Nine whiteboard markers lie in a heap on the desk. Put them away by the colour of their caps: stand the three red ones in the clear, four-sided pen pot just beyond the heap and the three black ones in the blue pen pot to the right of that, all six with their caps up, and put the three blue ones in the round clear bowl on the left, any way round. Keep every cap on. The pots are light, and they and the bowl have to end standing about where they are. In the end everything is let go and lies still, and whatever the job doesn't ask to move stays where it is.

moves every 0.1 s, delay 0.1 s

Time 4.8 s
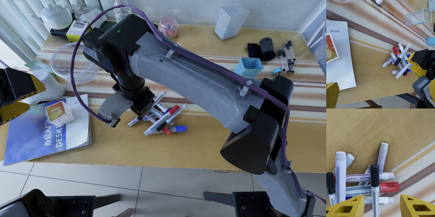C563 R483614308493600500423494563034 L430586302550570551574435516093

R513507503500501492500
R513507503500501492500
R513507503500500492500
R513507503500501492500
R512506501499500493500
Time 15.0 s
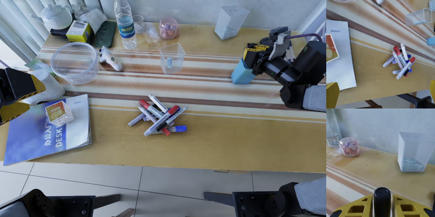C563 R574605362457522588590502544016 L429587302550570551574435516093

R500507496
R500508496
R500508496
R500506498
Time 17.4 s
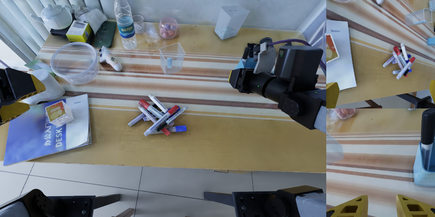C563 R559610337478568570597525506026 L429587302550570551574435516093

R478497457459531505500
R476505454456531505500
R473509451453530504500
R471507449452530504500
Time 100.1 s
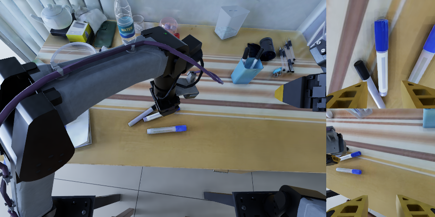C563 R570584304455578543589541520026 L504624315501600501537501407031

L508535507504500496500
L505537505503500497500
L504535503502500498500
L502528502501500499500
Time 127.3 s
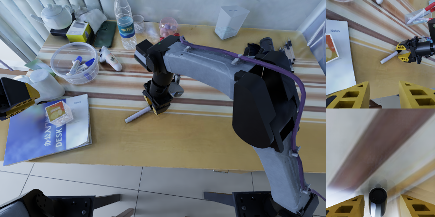C563 R494639321479597484558499418034 L429587302551570551574435516026

R500498502
hold
R501498498
R501498499
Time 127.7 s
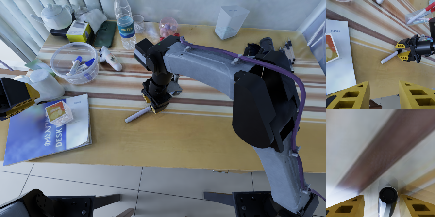C563 R494639321478597486558501418034 L429587302551570551574435516026

R501498499
R501498499
R501498498
R501498499
R501499499
R501498499
R501499498499500499467
R501499499499500499467
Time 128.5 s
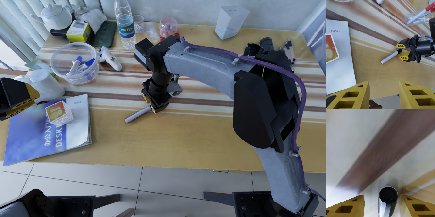C563 R494639321478597485558500418016 L429587302551570551574435516026

R500499500500500500486
R500498500500500500485
R500499500500500500485
R509488498498500497490
R517477496497500495490
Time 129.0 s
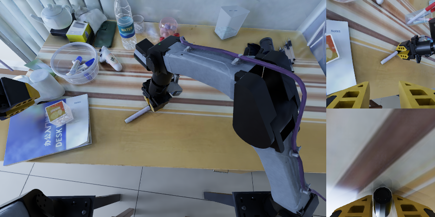C563 R494639321479597485558500418016 L429587302550570551574435516026

R531459504502497491490
R540443515509494490490
R553428530523489486490
R564420539534485481490
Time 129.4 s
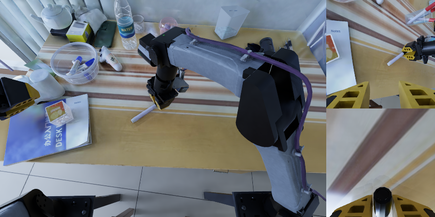C563 R503630323487598487561497420016 L429587302550570551574435516026

R568421541540483477490
R570429540542482474490
R571439538541483472490
R567442542542483473490
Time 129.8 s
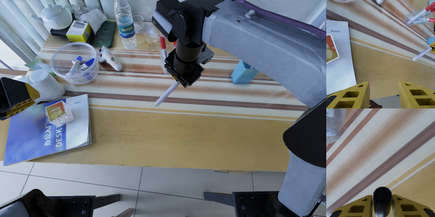C563 R520609331502598519572511432016 L429587302550570551574435516026

R564439547544483474490
R561433549546483476490
R559429548546484477490
R556426546546484478490
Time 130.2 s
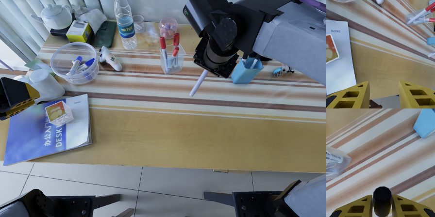C563 R543595339517581555588513454016 L429587302550570551574435516026

R553425544546484479490
R550424541546484479490
R549425536546485480490
R547424532546485481490
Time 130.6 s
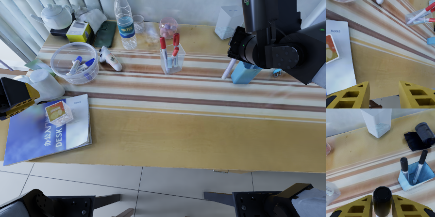C563 R563584347519556581596507473016 L429587302550570551574435516026

R543433527541487483490
R540439523538488486490
R529460515527493491490
R521479508517498496490
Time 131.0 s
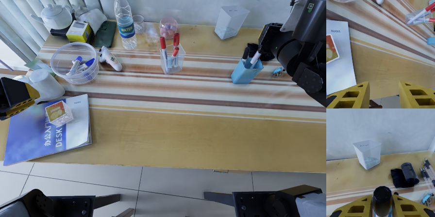C563 R580579352519534592598498481016 L429587302550570551574435516026

R508478505514498499490
R501473505513498500490
R500468506514499501490
R500467506514500501490
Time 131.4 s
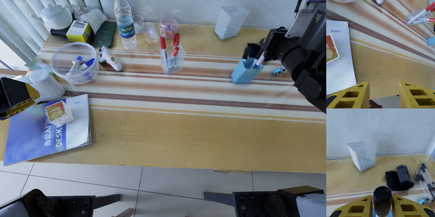C563 R582582352518534592598497482016 L429587302550570551574435516026

R501468506514500501490
R501468506514500501490
R501470505513500501490
R501475504511500501490
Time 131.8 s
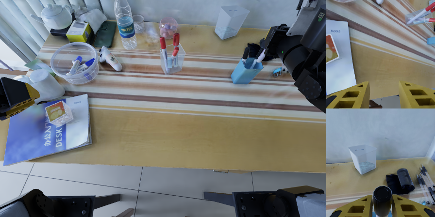C563 R582578352518529594598498482016 L429587302550570551574435516026

R500481503508500501490
R500488502505500500490
R500494501
R500497501
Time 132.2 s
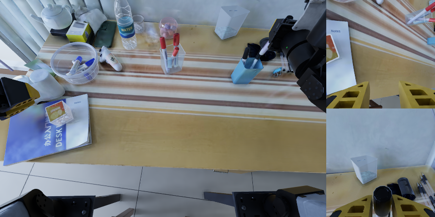C563 R582574353517523596598500482016 L429587302550570551574435516026

hold
hold
hold
R497497500505500501490
R494494500511499501490
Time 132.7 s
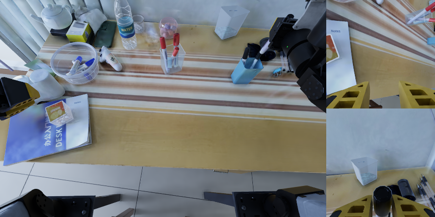C563 R582573353517521596598500482016 L429587302550570551574435516026

R495506499511500501490
R498520499508500501490
R498527501504500501490
R499531504500500500490
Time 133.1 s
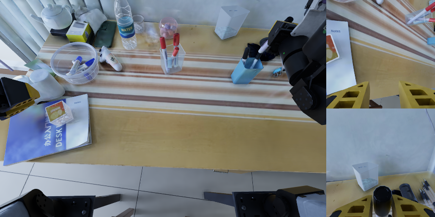C563 R582576352517512598598503482016 L429587302550570551574435516026

R499533505
R499532505499500500490
R498531504501500500490
R498531505502500500490
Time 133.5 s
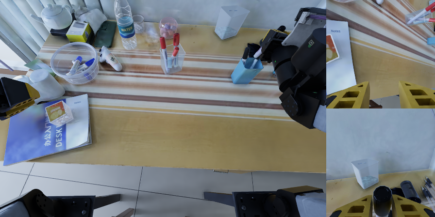C563 R582583353517511598598504482016 L429587302550570551574435516026

R498536505
R498540505502500501490
R498545504500500500490
R498548503498500500490
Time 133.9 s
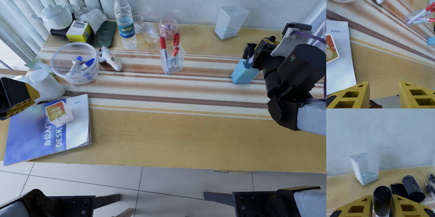C563 R582594355517511598598504482016 L429587302550570551574435516026

R499543501495500500490
R498539499493500499490
R498527498494500500490
R499522497495500500490
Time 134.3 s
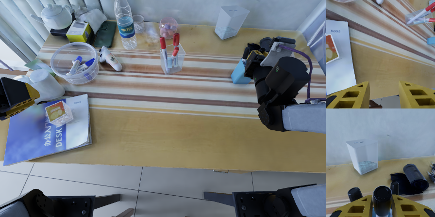C563 R581603356517514598598503482016 L429587302550570551574435516026

R499519497495500500490
R499519497495500500490
R499519497495500500490
R499519497495500500490
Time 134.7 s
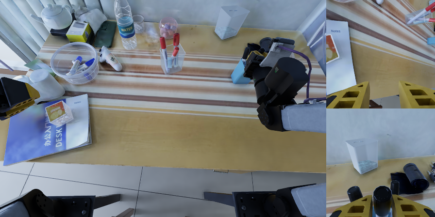C563 R581604356517514597598503482016 L429587302550570551574435516026

R499517497496500500490
R499511498
R500504499
hold
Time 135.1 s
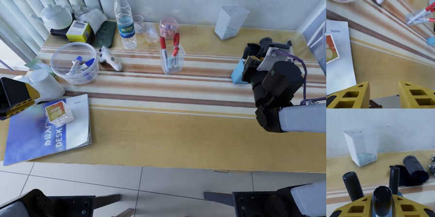C563 R582608355517518597598501482016 L429587302550570551574435516026

hold
hold
hold
hold
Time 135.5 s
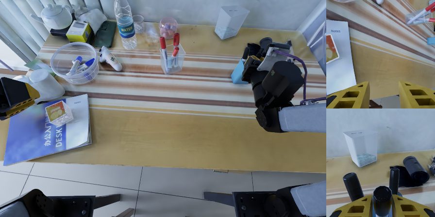C563 R582608355517517597598502482016 L429587302550570551574435516026

hold
R500500500499500500514
R500500500500500500510
R500500500500500500508
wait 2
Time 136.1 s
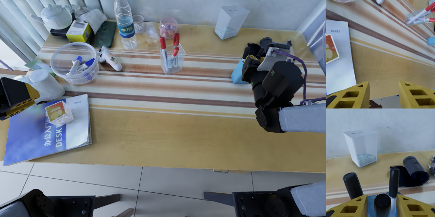C563 R582608355517517597598502482026 L429587302550570551574435516026

hold
R497501495497500500500
R495501489493500499500
R494495479491500499500
R495486470491502498500
R497478460493503498500
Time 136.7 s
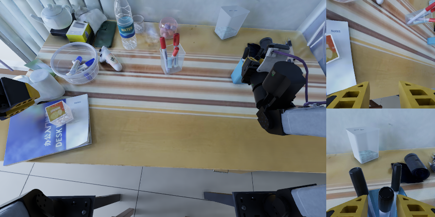C563 R580606352516520597599501484026 L429587302550570551574435516026

R498477453494504498500
R498485453496504499500
R498492456498503499500
R500502468497503499500
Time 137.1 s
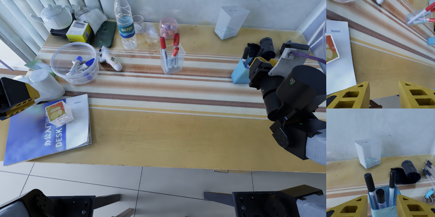C563 R577593337515516598599503484026 L429587302550570551574435516026

R502505478498502499500
R503505489498503499500
R503505493497502499500
R502502495498502499500
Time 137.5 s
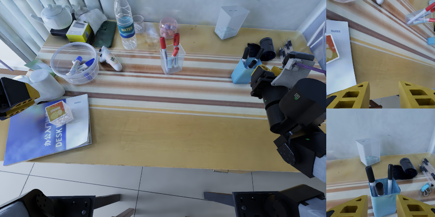C563 R577594333515516598599503484026 L429587302550570551574435516026

R502502496
R502502496
R502502496
R502502496
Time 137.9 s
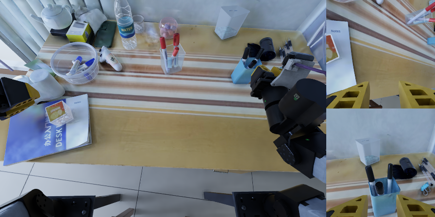C563 R577594332516516597599502483026 L429587302550570551574435516026

R502502497
R501503499
R500503500
R500501500
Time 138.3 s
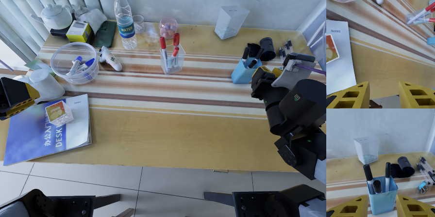C563 R577594332517517597598501482026 L429587302550570551574435516026

hold
hold
hold
hold
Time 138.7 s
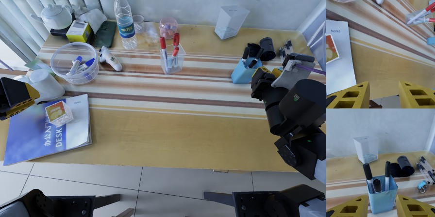C563 R577594332517517597598501482026 L429587302550570551574435516026

hold
hold
hold
hold
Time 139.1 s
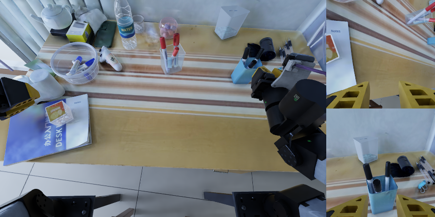C563 R577594332517517597598501482026 L429587302550570551574435516026

hold
hold
hold
hold
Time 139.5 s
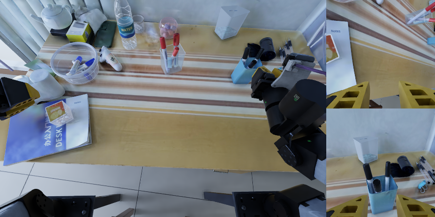C563 R577594332517517597598501482026 L429587302550570551574435516026

hold
hold
hold
hold
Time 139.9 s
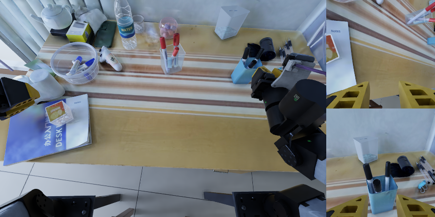C563 R577594332517517597598501482026 L429587302550570551574435516026

done
